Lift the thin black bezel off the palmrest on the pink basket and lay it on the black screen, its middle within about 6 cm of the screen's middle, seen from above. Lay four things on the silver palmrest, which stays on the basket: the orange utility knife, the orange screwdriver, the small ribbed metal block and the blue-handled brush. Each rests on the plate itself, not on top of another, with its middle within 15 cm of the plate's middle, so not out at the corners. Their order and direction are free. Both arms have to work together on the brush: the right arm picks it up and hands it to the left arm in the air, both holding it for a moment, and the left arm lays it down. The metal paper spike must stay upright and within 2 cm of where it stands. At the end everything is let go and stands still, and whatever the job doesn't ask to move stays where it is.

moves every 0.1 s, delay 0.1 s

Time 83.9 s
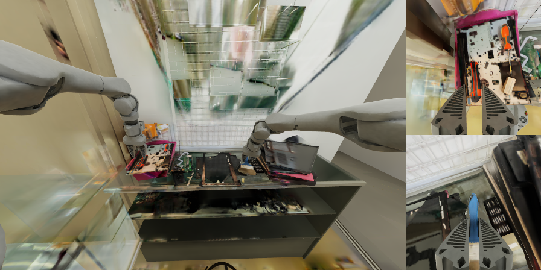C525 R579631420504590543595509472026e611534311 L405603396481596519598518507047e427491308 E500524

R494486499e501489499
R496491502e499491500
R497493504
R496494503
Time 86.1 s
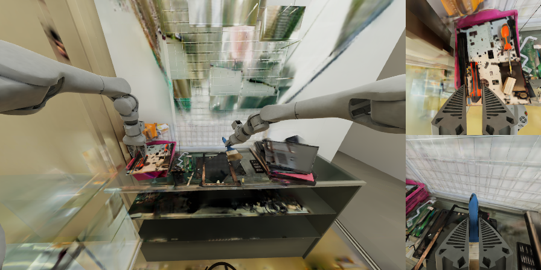C525 R540603432470571563591501542026e610520311 L405603396481596519598518507047e427491308 E500524

R442479469508465491490e498481498
R450486459506466489490e498481497
R460494452504467488490e498482496
R472500450502469488490e498482496
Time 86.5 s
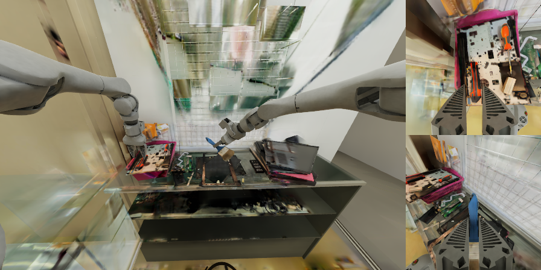C525 R519598416452572549560486579026e610513310 L405603396481596519598518507047e427491308 E500524

R482505450501472487490e498484496
R491506454500475487490e498486497
R499508459499479488490e498488497
R506509468499484489490e499490497
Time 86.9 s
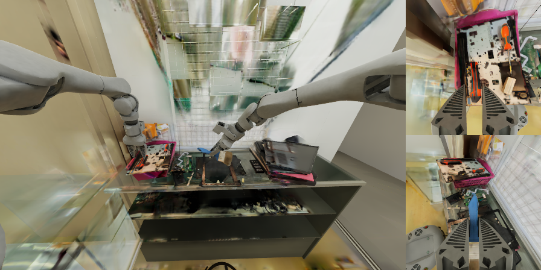C525 R515601397450581531525479595026e609508308 L405603396481596519598518507047e427491308 E500524

R506506477500488492490e499492497
R505504487500493495490e500495498
R502501495500497498490e500498499
hold
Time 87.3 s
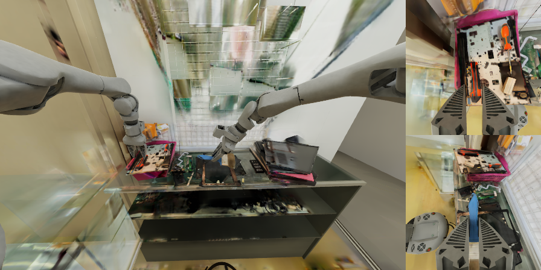C525 R516603390453585524513479597026e609506308 L405603396481596519598518507047e427491308 E500524

hold
hold
hold
hold
hold
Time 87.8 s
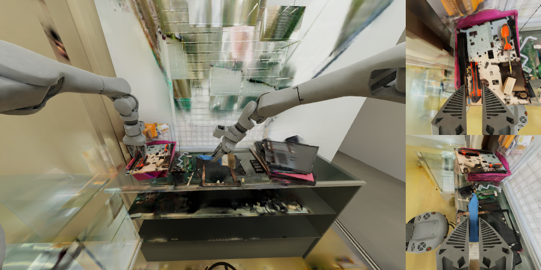C525 R516603390453585525513479597026e609506308 L405603396481596519598518507047e427491308 E500524

hold
L500500502e500500501
L501501508502501500500e499501500
L501501516505503500500e497500499
L503501526508505499500e495499497
